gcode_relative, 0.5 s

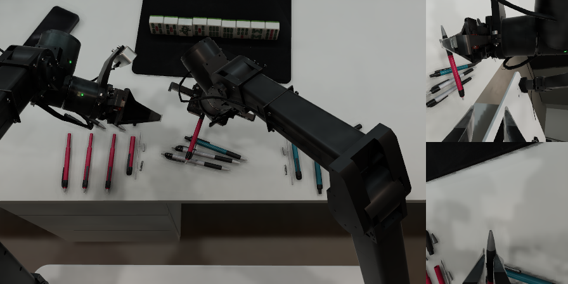R 387 16 62, 26 22 -94, -26 -92 -29, 10. L 320 109 170, -7 -88 -47, -40 -41 82, 29. Camera 0 1 850, 37 0 -93, 0 -100 0

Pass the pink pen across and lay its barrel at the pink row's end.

T1 G91 G1 X-11.8 Y-5.5 Z29.4 A15.2 B-7.4 C-10.5 S0.0
T2 G91 G1 X-0.8 Y-12.0 Z-5.8 A0.0 B0.0 C0.0 S30.2
